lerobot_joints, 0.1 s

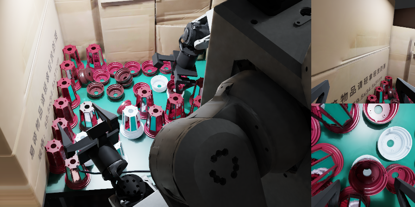R joints -57 -54 93 103 -56 -52 6, 489 -155 80, 13 22 -97, 87 -50 0, 75. L joints -47 4 3 -138 7 -10 -1, 359 245 344, 98 1 20, 0 -100 3, 89. Camera -196 434 1109, 50 -37 -79, -59 -81 0
{"right_j1.pos": -57.4, "right_j2.pos": -53.7, "right_j3.pos": 93.5, "right_j4.pos": 103.2, "right_j5.pos": -56.2, "right_j6.pos": -51.8, "right_j7.pos": 5.7, "right_grip.pos": 84, "left_j1.pos": -46.6, "left_j2.pos": 4.1, "left_j3.pos": 3.4, "left_j4.pos": -138.3, "left_j5.pos": 6.8, "left_j6.pos": -9.6, "left_j7.pos": -0.5, "left_grip.pos": 99}

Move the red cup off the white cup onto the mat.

{"right_j1.pos": -57.1, "right_j2.pos": -53.3, "right_j3.pos": 93.9, "right_j4.pos": 102.3, "right_j5.pos": -55.3, "right_j6.pos": -50.4, "right_j7.pos": 6.0, "right_grip.pos": 84, "left_j1.pos": -46.6, "left_j2.pos": 4.1, "left_j3.pos": 3.4, "left_j4.pos": -138.3, "left_j5.pos": 6.8, "left_j6.pos": -9.6, "left_j7.pos": -0.5, "left_grip.pos": 99}
